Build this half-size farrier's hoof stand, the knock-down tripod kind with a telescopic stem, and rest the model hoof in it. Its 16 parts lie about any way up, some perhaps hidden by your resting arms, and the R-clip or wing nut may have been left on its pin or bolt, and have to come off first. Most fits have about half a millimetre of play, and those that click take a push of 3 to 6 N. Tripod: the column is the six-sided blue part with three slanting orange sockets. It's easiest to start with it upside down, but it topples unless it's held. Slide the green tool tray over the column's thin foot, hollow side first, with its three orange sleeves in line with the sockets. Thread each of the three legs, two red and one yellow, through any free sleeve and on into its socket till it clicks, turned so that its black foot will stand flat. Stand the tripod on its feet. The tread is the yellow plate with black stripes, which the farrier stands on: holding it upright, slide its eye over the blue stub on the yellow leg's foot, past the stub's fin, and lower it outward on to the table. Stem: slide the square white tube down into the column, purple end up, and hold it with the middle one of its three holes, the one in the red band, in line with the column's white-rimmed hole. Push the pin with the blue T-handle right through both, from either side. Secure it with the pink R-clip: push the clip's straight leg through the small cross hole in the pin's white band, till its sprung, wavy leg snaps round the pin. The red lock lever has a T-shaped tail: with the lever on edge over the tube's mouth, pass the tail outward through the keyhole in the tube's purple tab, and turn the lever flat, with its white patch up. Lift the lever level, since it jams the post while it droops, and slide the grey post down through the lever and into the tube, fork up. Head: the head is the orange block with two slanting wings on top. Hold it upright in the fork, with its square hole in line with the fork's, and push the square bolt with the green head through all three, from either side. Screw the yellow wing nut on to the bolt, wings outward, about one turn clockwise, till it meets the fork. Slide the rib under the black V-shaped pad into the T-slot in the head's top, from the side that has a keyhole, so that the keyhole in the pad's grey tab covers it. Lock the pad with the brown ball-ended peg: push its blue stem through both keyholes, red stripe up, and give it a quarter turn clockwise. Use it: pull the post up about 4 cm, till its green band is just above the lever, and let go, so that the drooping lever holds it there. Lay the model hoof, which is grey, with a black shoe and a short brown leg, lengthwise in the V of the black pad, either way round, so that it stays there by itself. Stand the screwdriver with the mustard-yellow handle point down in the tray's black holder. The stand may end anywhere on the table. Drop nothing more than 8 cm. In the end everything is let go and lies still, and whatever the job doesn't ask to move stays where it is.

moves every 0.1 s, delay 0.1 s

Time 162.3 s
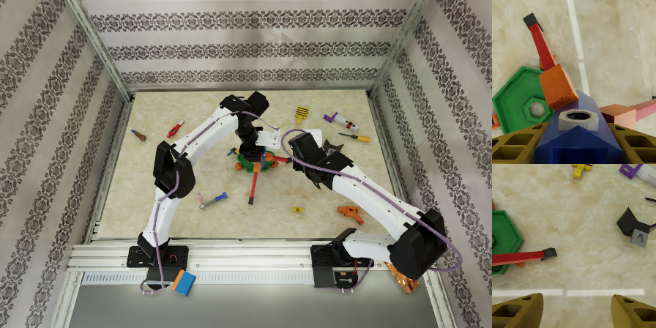C561 R547697367509575566600492495048 L508706374532594493480500402038

L498511501
L500509504
L502505505503499497490
L503503506503499497490
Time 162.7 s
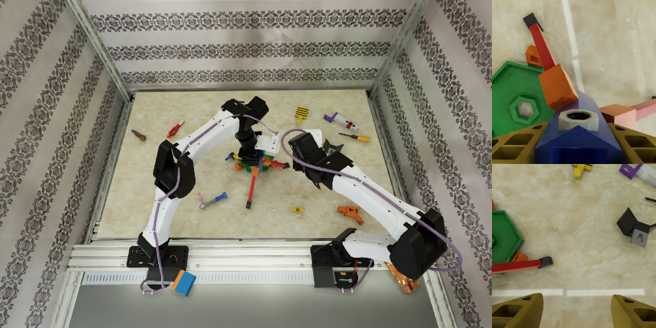C561 R547697367509575566600492495048 L507711373530595490480496402038

L502502505503499497490
L501501504503499497490
L501503503503500498490
L499502503503499499490
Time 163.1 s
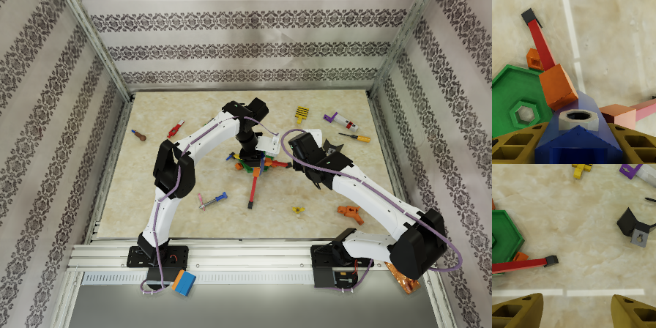C561 R547697367509575566600492495048 L508713373532594491480497402038

L499502503
L499502503
L499502503
L499502503
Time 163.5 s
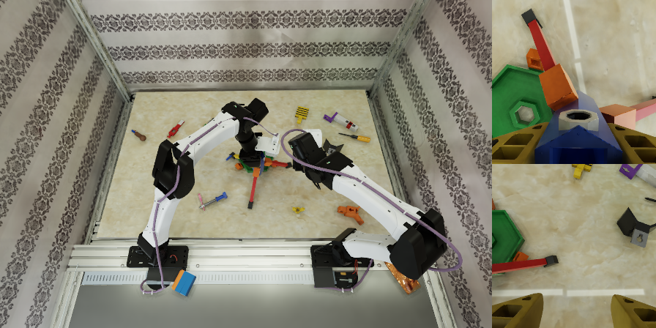C561 R547697367509575566600492495048 L507713373532594491480498402038

L499502503
L500502503
L500501504
L500501504
